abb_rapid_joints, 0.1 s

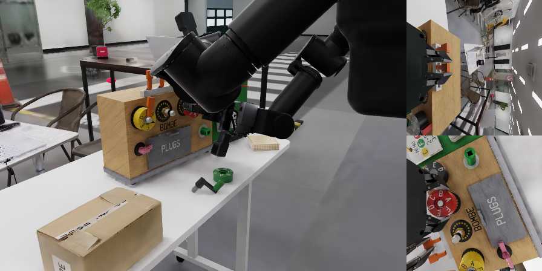R joints -43 -17 101 -64 117 60 59, 534 -78 212, 100 -8 0, 8 93 36, 66. L joints -44 27 -61 -103 65 21 60, 575 13 340, 93 -10 -35, -11 -99 0, 26. Camera -128 780 500, 55 -76 -33, -81 -58 0
T_ROB_R: MoveAbsJ [-43.0,-17.4,101.0,-63.8,116.6,59.7,59.4], vmax, fine, tool0;
T_ROB_R: g_MoveTo 66.1;
T_ROB_L: MoveAbsJ [-44.3,26.8,-61.2,-103.0,64.6,20.9,59.8], vmax, fine, tool0;
T_ROB_L: g_MoveTo 25.9;

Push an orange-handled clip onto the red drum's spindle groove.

T_ROB_R: MoveAbsJ [-43.3,-16.8,100.5,-62.4,114.8,59.3,57.3], vmax, fine, tool0;
T_ROB_R: g_MoveTo 55.4;
T_ROB_L: MoveAbsJ [-44.3,26.7,-61.2,-102.9,64.6,20.9,59.9], vmax, fine, tool0;
T_ROB_L: g_MoveTo 7.9;
